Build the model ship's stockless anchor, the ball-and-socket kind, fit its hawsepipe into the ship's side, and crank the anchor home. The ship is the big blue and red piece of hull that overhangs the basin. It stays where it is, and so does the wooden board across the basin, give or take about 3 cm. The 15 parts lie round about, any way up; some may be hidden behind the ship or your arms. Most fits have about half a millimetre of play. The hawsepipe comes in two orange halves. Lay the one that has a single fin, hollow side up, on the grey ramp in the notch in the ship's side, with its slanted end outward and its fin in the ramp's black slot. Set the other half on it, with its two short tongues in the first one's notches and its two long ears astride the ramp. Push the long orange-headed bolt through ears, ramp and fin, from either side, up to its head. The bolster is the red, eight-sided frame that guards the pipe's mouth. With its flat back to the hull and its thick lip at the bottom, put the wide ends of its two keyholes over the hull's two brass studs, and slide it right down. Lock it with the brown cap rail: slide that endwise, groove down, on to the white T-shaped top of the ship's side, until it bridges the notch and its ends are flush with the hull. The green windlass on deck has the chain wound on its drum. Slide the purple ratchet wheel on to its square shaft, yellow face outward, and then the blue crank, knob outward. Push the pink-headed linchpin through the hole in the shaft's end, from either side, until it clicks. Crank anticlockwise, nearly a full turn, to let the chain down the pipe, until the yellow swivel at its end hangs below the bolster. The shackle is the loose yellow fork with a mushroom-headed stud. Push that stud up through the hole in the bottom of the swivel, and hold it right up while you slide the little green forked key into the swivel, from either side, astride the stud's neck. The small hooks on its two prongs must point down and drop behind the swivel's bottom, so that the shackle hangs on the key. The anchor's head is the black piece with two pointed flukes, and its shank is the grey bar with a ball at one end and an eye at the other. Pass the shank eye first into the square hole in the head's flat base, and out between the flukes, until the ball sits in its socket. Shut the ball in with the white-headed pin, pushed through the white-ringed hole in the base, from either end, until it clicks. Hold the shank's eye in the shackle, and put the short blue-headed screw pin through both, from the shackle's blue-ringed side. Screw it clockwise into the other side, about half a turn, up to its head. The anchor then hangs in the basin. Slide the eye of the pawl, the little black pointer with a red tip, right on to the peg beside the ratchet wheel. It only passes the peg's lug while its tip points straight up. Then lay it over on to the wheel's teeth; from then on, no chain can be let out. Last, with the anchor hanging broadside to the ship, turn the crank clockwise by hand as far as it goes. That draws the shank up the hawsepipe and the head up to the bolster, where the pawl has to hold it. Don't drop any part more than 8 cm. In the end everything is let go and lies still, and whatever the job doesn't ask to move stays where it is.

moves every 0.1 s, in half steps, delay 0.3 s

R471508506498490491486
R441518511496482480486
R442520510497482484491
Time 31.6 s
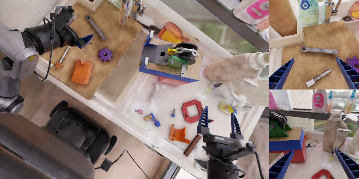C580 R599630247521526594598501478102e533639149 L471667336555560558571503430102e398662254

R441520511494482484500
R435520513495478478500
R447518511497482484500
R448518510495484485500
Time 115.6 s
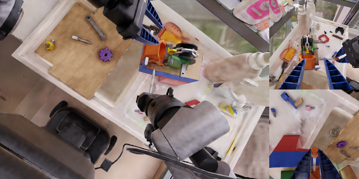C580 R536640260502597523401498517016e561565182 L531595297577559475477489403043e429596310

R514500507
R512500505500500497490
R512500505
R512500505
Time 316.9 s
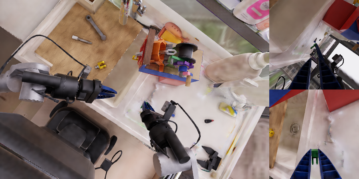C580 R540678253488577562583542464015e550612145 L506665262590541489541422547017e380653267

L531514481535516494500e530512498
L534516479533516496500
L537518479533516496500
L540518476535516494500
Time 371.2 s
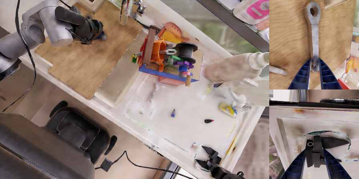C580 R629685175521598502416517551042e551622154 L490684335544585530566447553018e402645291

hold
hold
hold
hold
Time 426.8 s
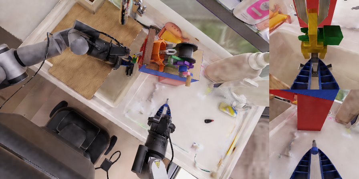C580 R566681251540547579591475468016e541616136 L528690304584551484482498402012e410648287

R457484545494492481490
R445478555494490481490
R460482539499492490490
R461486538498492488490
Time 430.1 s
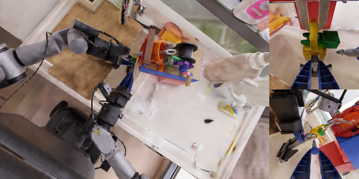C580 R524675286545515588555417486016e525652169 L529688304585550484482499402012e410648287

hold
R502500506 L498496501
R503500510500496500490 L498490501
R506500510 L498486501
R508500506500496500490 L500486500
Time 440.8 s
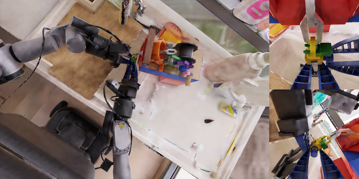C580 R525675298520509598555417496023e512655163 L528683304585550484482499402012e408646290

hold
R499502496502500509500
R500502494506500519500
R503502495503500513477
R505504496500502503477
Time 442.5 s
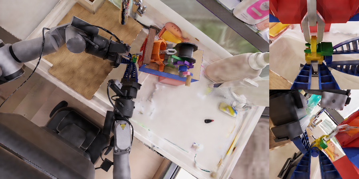C580 R525675299518508598577436492017e511655163 L528683304585550484482499402012e408646290

R503504497517510604490
R503504500510506558490
R503504500500502513490
R502504499506504544490
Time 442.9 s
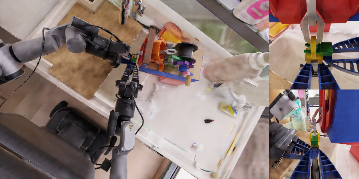C580 R525674299518508598598510481016e507656163 L528683304585550484482498402012e408646290

R502504499514508588490
R502504499518510601490
R500504500518510601490
R500504500518510601490
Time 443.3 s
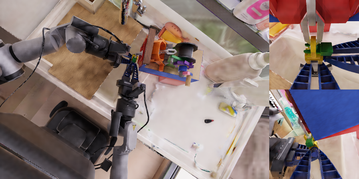C580 R525674299518509598586547480016e506656163 L528683304585550484482498402012e408646290

R499504498519508599490
R499504498511504556490
R499504498502502514490
R499504498
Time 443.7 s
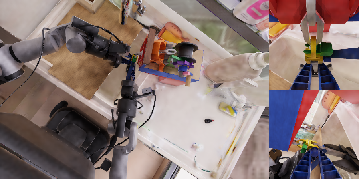C580 R526674299518509598528595487016e505656163 L528683304585550484482498402012e408646290

R499504498
R499504498
R499504498
R499504498
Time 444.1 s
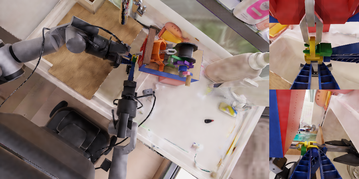C580 R526674299518508598513599490016e505656163 L528683304585550484482498402012e408646290

R499504498
hold
hold
hold
hold
hold
R499504498500500500514
R499502498500500500507
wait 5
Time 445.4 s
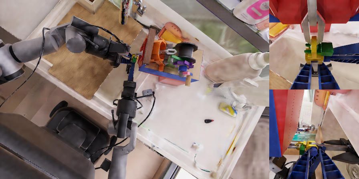C580 R526675299518509598512599489023e504656163 L528683304585550484483499402012e408646290

R498498501491496455500
R498500501483492412500
R500498500482490399500
R501498502482490399500
R501498502482492399500
R498498501482492399500
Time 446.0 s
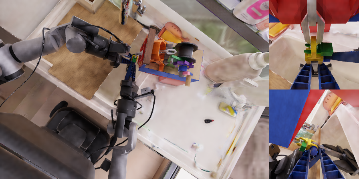C580 R525675299518509598544588484023e504656163 L528683304585550484482499402012e408646290

R498500501481492401500
R498500501480490399500
R498498501490494442500
R498496501500498487500e496500501
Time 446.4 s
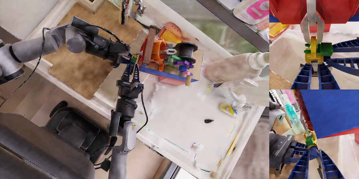C580 R526675299519509598596521480023e505656163 L528683304585550484482498402012e408646290

hold
R503502497
hold
hold
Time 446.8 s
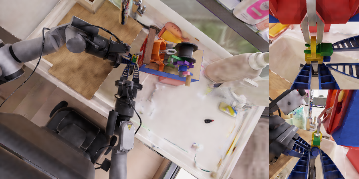C580 R525675299518508598598486483023e506656163 L528683304585550484482498402012e408646290

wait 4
R500500503
hold
R500500503500500500477
R500500500497500500477
R500500500497500500485
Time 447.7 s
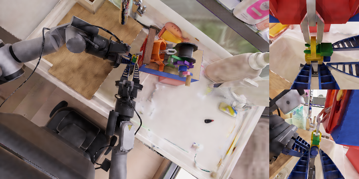C580 R525675299518508598598486483023e506656163 L528683304585550484482498402012e408646290

R500500500500500500485
R500500500500500500485
R500502500
R500502503
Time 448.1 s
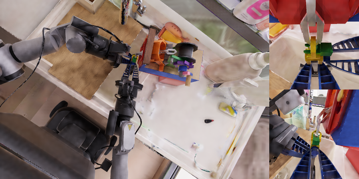C580 R525675299518509598597486483016e508656163 L528683304585550484482498402012e408646290

R500500503508504540490
R498500501516508581490
R500500500517508594490
R502500499517508594490
R503500500518508592490
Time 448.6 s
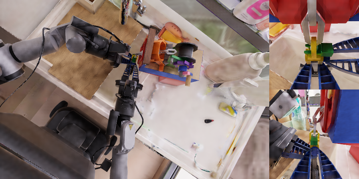C580 R525675299518509598598507481016e507656163 L528683304585550484482499402012e408646290

R503502500518508592490
R502502499513506571490
R502502499507504549490
R502502499506504544490
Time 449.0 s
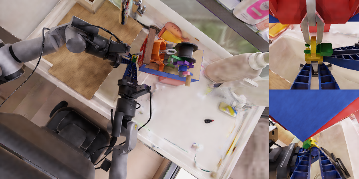C580 R525675299518509598568571482016e505656163 L528683304585550484482498402012e408646290

R502502499508504543490
R502502499507504542490
R502504499508504543490
R502504499504504526514
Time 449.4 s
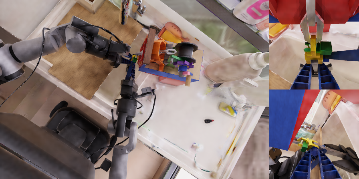C580 R525675299517509598535593486016e505656163 L528683304585550484482498402012e408646290

R502506499498502507508
R500506500498500501505 L500504500
R500498500
hold
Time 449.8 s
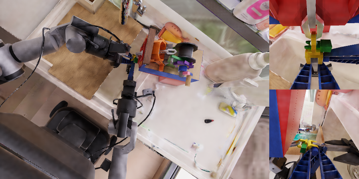C580 R525675299518509598513599489021e504656164 L528683304585550484482499402012e408646290

hold
hold
hold
hold
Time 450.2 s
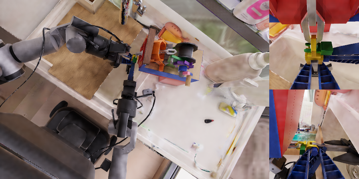C580 R526675299518509598513599489024e504656163 L528683304585550484482498402012e408646290

hold
R494490474
R488480449 L500502500
R504482434492502499509 L500502500501500502514
R520486431483504499509 L500500500500500500513
R519488452487502498506 L499500498500500500510
R529506460485502497500 L497506500
R545524457476504497500 L496506501
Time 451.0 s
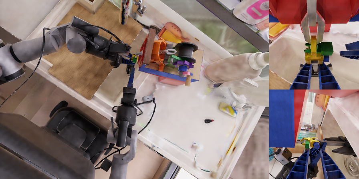C580 R525672291518511598513598487027e504654155 L528683304585550484483499402013e408646290

R553526452475506495500 L496508501
R553520452475506495500 L494508500
R556520452475506495500 L494506500
R558516454476504497500 L496506501
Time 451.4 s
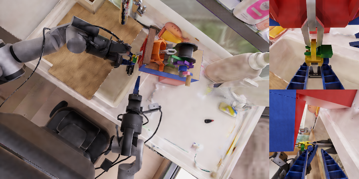C580 R531673282520524595513595474032e510648147 L529682304585549484482499402023e408646290

R536510472485502497500 L496508501
R539506472485504497500e523482491 L486508502500500500500
R551508464480506498500e532476491 L474506501502500499500
R564508458476506494500 L467508504502500499500e463498503
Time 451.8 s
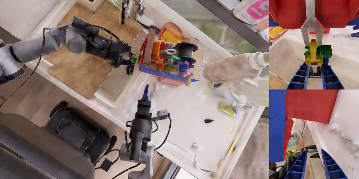C580 R542678272524540589513589456032e519642142 L529682304586549484482499402023e408646290

R542504472483504496500 L476508502e473496505
R542498475485504497500 L471506503500494500500
R554502467480506498500 L464500501500490500500
R570500464476508497500 L456502506500490500500
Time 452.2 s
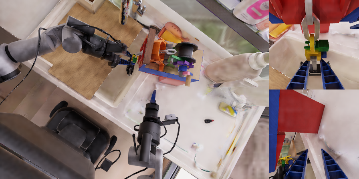C580 R551680265528551581513582444032e526637140 L526681304587547484482500402023e405646289

R544498478485504497500 L470502505500494500500
R547494478486504499500 L468502506500490503500
R558500469480506501500 L461496507500484503500
R575494465476508497500 L453494506500482503500
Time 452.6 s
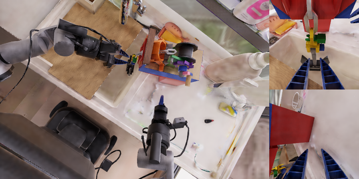C580 R562681258531562572511573432032e536629141 L520680305588546489488500401023e397647288

R550494478485506497500 L466500503500488503500
R548494480486504499500 L469500503501490502500
R559498471479504503500 L461498507500486503500
R576490466476506500500 L454496508500482503500
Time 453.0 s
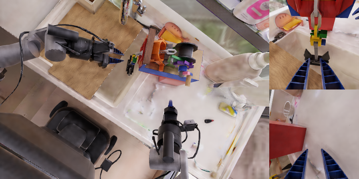C580 R572680253534572561508563423032e545620143 L514678306589546498498500400023e390648284

R554490480485504497500e521476516 L467502504500488503500
R551494477484502500500e519478516 L467502502500488503500
R555498469480500504500 L461496504500484503500
R574492463477502501500 L456494504500482503500
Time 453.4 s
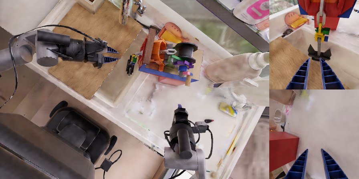C580 R583680247534580550505552414032e551612146 L508676307589546507508500400023e384649279

R550494476486502502500 L469500503498488501500
R549498474486500502500 L484506500
R555506463480496504500 L493508501
R570504459476496502500 L496506498
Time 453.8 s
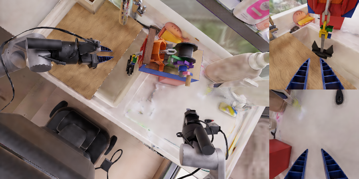C580 R592680242532586540504541409032e555607150 L502674308587546516517501402023e380651273

R547500475486498502500 L496506498
R547504481486498502500 L497504500
R558514472479496503500 L497504500
R563514472478498505500 L497504500
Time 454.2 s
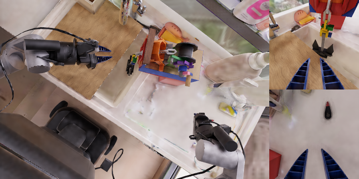C580 R603680235529592528506527404032e559604156 L500674308587546517519500402023e379651272

R542510485487500503500 L497506500
R536510496488502502500 L497506500
R534512497487500503500 L497506500
R534510503490500503500 L497506500
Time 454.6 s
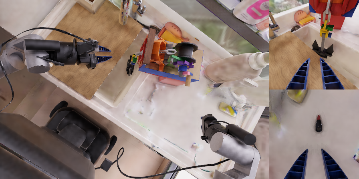C580 R614682229526595516508514401032e561606164 L500673308587546517519500402023e379651272

R528508502493500504500 L497506500
R521508500493502504500 L497504500
R518506500494502502500
R513504502496500501500
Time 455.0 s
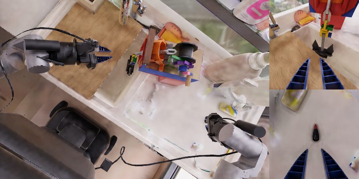C580 R621684228524597508508506401032e563607174 L500674308587546517519500402023e379651272

R510504499496500501500
R510506499
R512506498496502501500
R512506498496502501500
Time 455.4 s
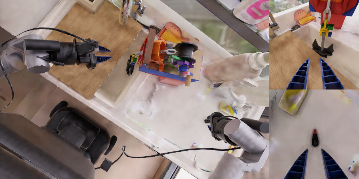C580 R624685228523597504508502400032e563608181 L500674308587546517519500402023e379651272

R506502500
hold
hold
hold
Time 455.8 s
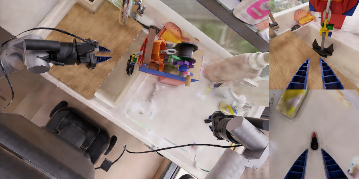C580 R626686228523597502507500400032e563608185 L500674308587547517519500402023e379651272

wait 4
R503512500499498498500
R503520500
R501522502500496500500
R503516500
R502514499
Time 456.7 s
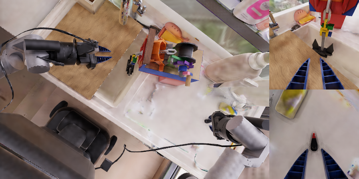C580 R627687228523597501508499400032e563608186 L500674308587547517519500402023e379651272

R501514502
R501514502
R500510500
R500506500
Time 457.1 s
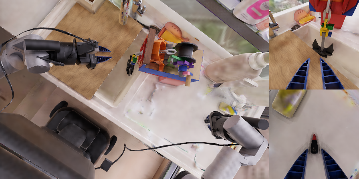C580 R627690228523597501509499400032e563610187 L500674308587547517519500402023e379651271

R502508499
R500506500499500498468
R500504500499500498468
R498502501500500500481
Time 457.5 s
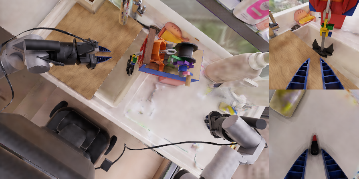C580 R627692228523597502509499400032e562611188 L500674308587547517519500402023e379651271

R500502500500500500481
R500500500500500500481
hold
hold
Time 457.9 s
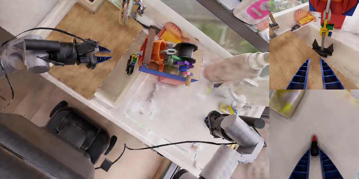C580 R627693228523597501509499400020e562611188 L500674308587547517519500402023e379651271

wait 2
R481466506506496495490
R462432511509494489490
R459440517513486478490
R458468525518482472490
R453482525519480470490
R454480526519482470490
R451480526521482472490
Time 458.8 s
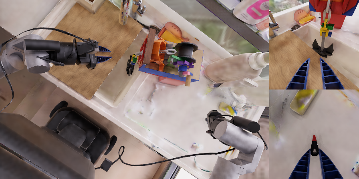C580 R621683232534593511514506401020e562607171 L500674308587547517519500402023e379651271

R448478526521482472490
R449478523518482472490
R444476524518482472490
R441474524519484470490
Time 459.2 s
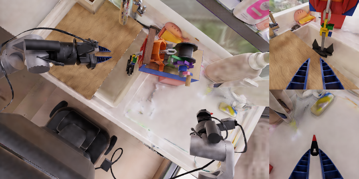C580 R613678239552580530528517406020e559605156 L500674308587547517519500402023e379651271

R439474523521484472490
R436474520519484473490
R435470519519484473490
R431468517520484475490
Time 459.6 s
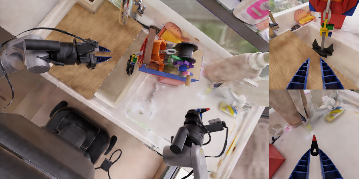C580 R604671244564561547544521413020e553608147 L500674308587547517519500402023e379651271

R426466515520484475490
R422464514519484476490
R419460516519482476490
R415456517519478476490e418542465
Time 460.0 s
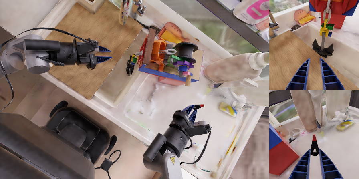C580 R592662249569537562559521422020e543618140 L500674308587547517519500402023e379651271

R412454514519478479490e413536466
R415448515520478480490
R413444519520474480490
R416444525520472483490
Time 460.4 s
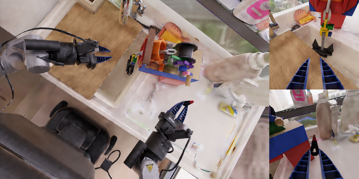C580 R575652253563514576574518435020e529627133 L500674308587547517519500402023e379651271

R421440531518472484490
R437436546517472483490
R449434557518472482490
R471432574519472479490
